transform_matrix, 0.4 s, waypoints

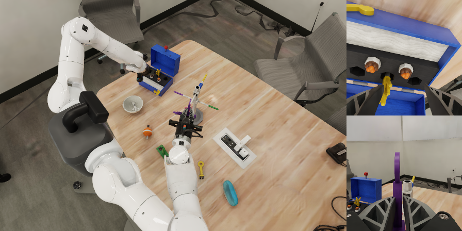R 408 -83 336, 76 65 -7, 65 -76 -4, 10. L 480 387 129, 42 27 -87, -55 84 -1, 49. Camera 44 -447 1146, 31 41 -86, 79 -61 0
right matrix: 0.080 0.650 0.755 0.408 0.014 -0.758 0.652 -0.083 0.997 -0.041 -0.070 0.336; gripper: 0.010
left matrix: -0.727 -0.546 0.417 0.480 -0.477 0.838 0.266 0.387 -0.495 -0.005 -0.869 0.129; gripper: 0.049

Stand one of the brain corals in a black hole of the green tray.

right matrix: 0.065 0.652 0.755 0.411 0.044 -0.758 0.651 -0.021 0.997 -0.009 -0.078 0.341; gripper: 0.003
left matrix: -0.726 -0.547 0.417 0.480 -0.478 0.837 0.265 0.387 -0.494 -0.007 -0.869 0.129; gripper: 0.050
